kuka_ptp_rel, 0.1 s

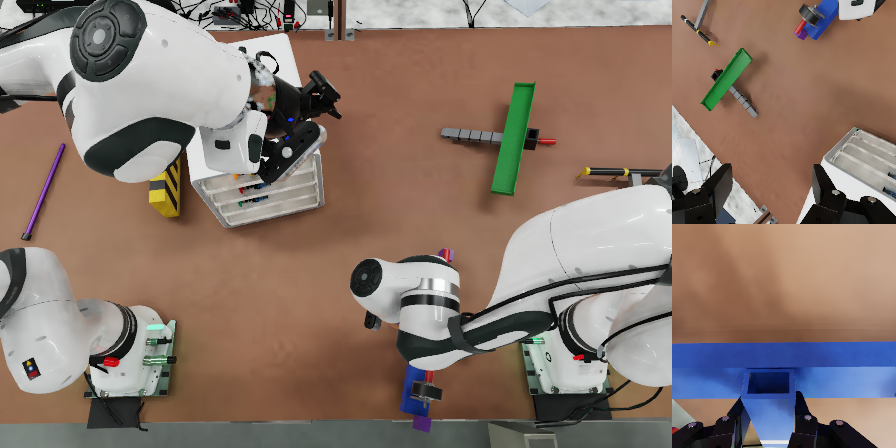R joints 54 9 30 -142 3 119 6, 0 -201 74, -16 -48 -86, 97 -23 -5, 39. L joints -63 -26 -1 -125 6 131 81, 263 49 507, 32 -43 -85, -45 72 -53, 70. Camera -98 20 1039, 36 0 -93, -1 -100 -1

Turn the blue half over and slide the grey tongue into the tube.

R: PTP_REL {A1 -0.97, A2 -1.55, A3 -1.71, A4 0.59, A5 4.02, A6 0.75, A7 -8.22}
R: GRIP(0.4)
L: GRIP(69.5)
